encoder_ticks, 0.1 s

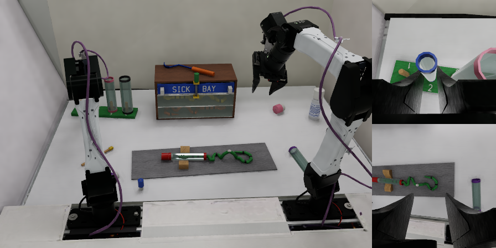R joints 22 80 88 -63 3 24, 300 -182 247, 54 15 -83, -1 -98 -19, 53. L joints 13 121 79 22 12 4, 584 409 101, 94 1 -35, 1 -100 0, 19. Camera -765 120 822, 83 -5 -55, -5 -100 0
2293,2962,3050,1331,2085,2324,53,2195,3424,2945,2297,2182,2096,19

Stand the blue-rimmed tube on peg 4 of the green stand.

2293,2962,3050,1331,2085,2324,54,2199,3353,2947,2258,2184,2097,0
